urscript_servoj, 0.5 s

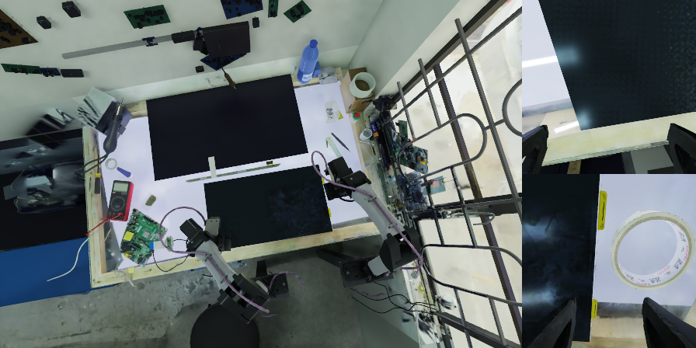R joints 14 106 79 -62 0 9, 333 -135 90, 2 0 -100, 10 -99 0, 50. L joints 37 96 59 -57 2 46, 211 376 56, -4 -7 -100, -14 -99 8, 90. Camera 229 193 1252, 19 -4 -98, -17 -99 0
servoj([0.2474, 1.8532, 1.3803, -1.0797, 0.0036, 0.1501]) # right
rq_move(114) # right
servoj([0.6508, 1.6763, 1.0274, -0.9949, 0.0346, 0.7966]) # left
rq_move(0) # left

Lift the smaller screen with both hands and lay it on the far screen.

servoj([0.4005, 1.6658, 1.0580, -0.9635, -0.0253, 0.3792]) # right
rq_move(45) # right
servoj([0.6420, 1.6818, 1.0131, -0.9369, 0.0377, 0.7703]) # left
